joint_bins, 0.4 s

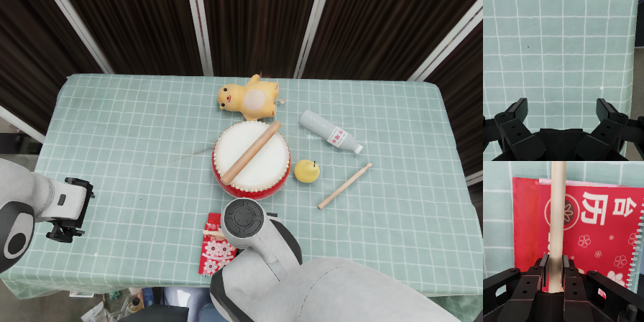R joints 19 9 17 -155 -9 163 89, 321 -3 51, 0 0 -100, -100 1 0, 15. L joints -20 -24 51 -160 30 141 49, 330 403 153, 0 0 -100, -100 0 0, 84. Camera 248 -5 844, 35 3 -93, 9 -100 0

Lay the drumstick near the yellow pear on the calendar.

130 131 125 128 126 130 129 1 128 128 128 128 128 128 128 255
